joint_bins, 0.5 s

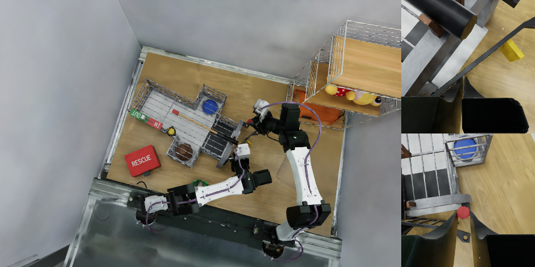R joints 17 116 105 -40 -39 -36, 456 -71 179, 29 75 -60, 93 -38 -2, 18. L joints -64 127 103 -57 -56 -81, 313 -45 81, 78 29 -56, 38 -93 4, 0. Camera 172 93 1117, 19 4 -98, 23 -97 0

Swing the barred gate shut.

127 127 117 137 127 129 0 128 128 129 127 128 127 0
